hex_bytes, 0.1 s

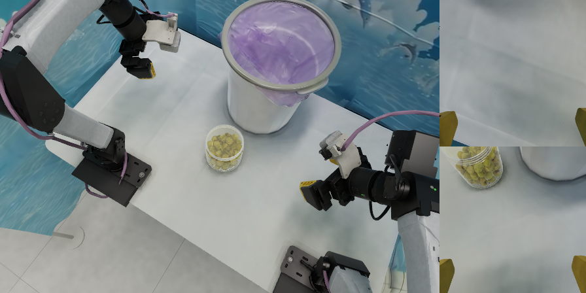R 229 575 187, -45 77 45, 76 7 64, 94. L -156 546 482, 30 95 6, -15 10 -98, 94. Camera 758, 1 92 40, 100 -1 0

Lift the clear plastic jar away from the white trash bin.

8037D385183C8357CC00080C8108027ED7EF863000
